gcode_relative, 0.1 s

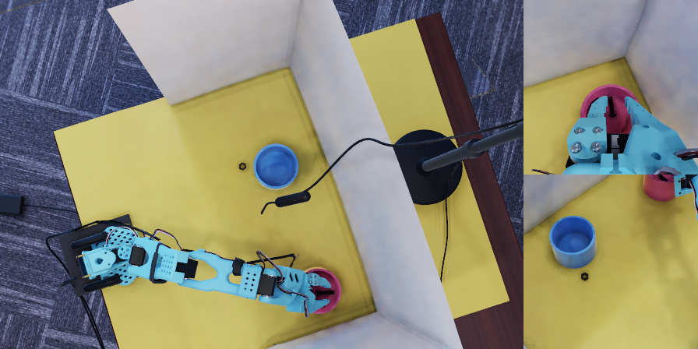R 316 -168 88, 56 -33 -76, -37 -92 12, 19. Camera 247 -32 1494, 2 6 -100, 95 -30 0

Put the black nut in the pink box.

G91 G1 X0.7 Y2.3 Z0.5 A0.1 B0.2 C-0.1 S19.2
